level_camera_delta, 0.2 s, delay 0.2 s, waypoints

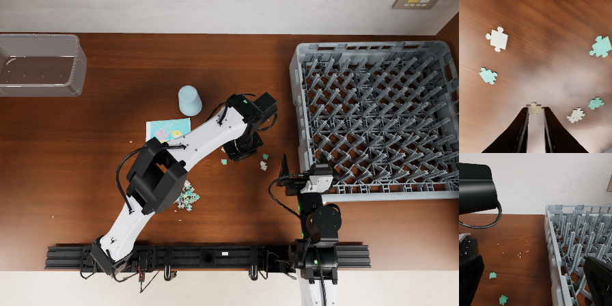R 195 709 214, -5 9 99, 100 2 5, 94. L 48 840 260, 5 99 -14, 90 1 44, 16. Camera 885, 1 95 30, 100 -1 0

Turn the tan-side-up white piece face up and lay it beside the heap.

R500500500 L463472496533534507498
